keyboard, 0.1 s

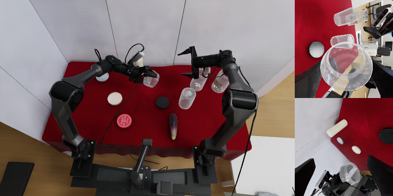R 184 698 608, -72 59 38, 22 70 -68, 98. L 9 724 536, 83 56 3, 56 -81 -19, 86. Camera 976, 0 87 50, 100 0 0

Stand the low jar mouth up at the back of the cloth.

R> a17 r8 s1 k1 j6 L> d1 r10 w15 k2 q2 l4 x13
